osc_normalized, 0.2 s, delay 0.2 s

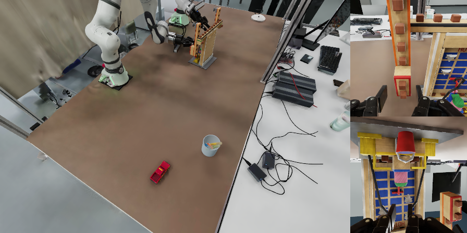R 382 23 133, 98 17 -5, -17 98 -2, 24. L 414 170 197, 87 -12 -48, -12 -99 3, 50. Camera 850 -1135 850, -29 50 -82, 87 49 -1

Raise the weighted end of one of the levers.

[0.002, -0.002, 0.001, -0.002, 0.005, -0.003, 0.46, -0.004, 0.006, 0.006, 0.000, 0.000, 0.000, -0.13]
